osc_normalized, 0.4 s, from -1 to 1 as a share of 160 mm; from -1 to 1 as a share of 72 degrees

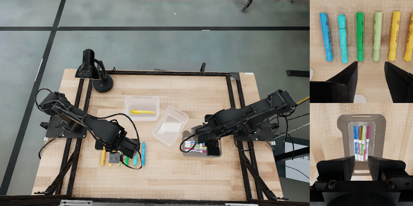R -92 -217 167, 0 0 -100, -100 4 0, 24. L -135 185 153, 1 0 -100, 1 100 0, 29. Camera -321 27 1023, 43 0 -90, 2 -100 1

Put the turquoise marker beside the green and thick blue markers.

done
